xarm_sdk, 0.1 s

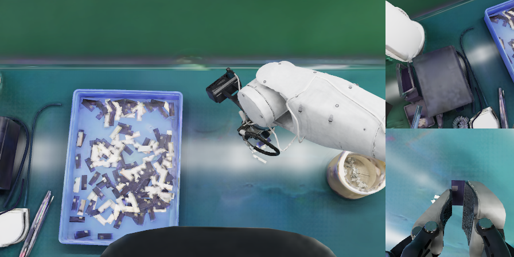R 427 -138 35, 0 0 -100, 63 -77 0, 10. L 354 449 293, 76 -31 -57, -37 -93 2, 120. Camera 181 0 984, 26 0 -97, 0 -100 0
right.set_servo_cartesian([427.4, -137.5, 35.3, -179.8, -0.1, 39.4])
right.set_gripper_position(69)
left.set_servo_cartesian([354.4, 448.9, 292.5, 178.5, -55.0, -20.6])
left.set_gripper_position(850)

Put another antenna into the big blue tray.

right.set_servo_cartesian([428.0, -136.5, 37.3, -179.9, -0.2, 39.2])
right.set_gripper_position(0)
